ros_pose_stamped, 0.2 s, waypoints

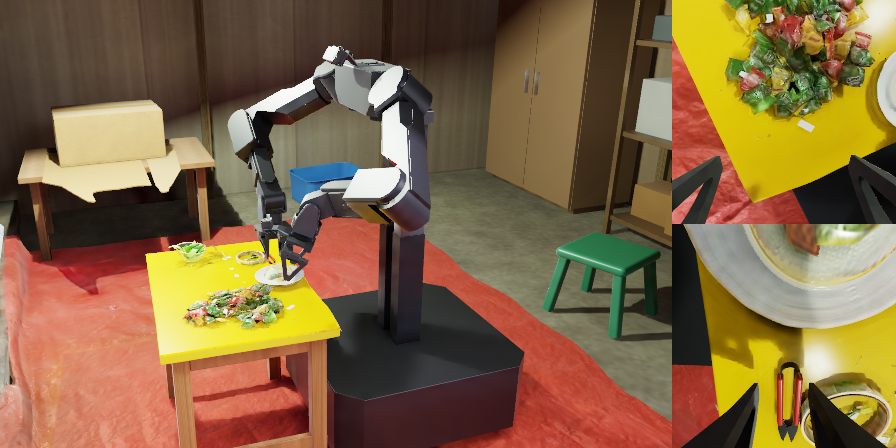R 363 -122 29, 1 1 -100, 100 5 1, 37. L 408 214 131, 30 -14 -94, -43 -90 0, 99. Base. Camera 836 1691 807, -33 -88 -34, -94 35 0
right_pose: {position: {x: 0.3632, y: -0.1221, z: 0.0295}, orientation: {x: -0.689, y: -0.724, z: -0.005, w: 0.002}}
right_gripper: {position: 0.0374}
left_pose: {position: {x: 0.4082, y: 0.2140, z: 0.1305}, orientation: {x: 0.962, y: -0.215, z: 0.164, w: 0.039}}
left_gripper: {position: 0.0988}
base: {forward: 0.0000, left: 0.0000, turn_left: 0.000}

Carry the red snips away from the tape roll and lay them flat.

right_pose: {position: {x: 0.3634, y: -0.1228, z: 0.0284}, orientation: {x: -0.690, y: -0.724, z: -0.004, w: 0.001}}
right_gripper: {position: 0.0382}
left_pose: {position: {x: 0.4084, y: 0.2139, z: 0.1304}, orientation: {x: 0.962, y: -0.215, z: 0.164, w: 0.038}}
left_gripper: {position: 0.1000}
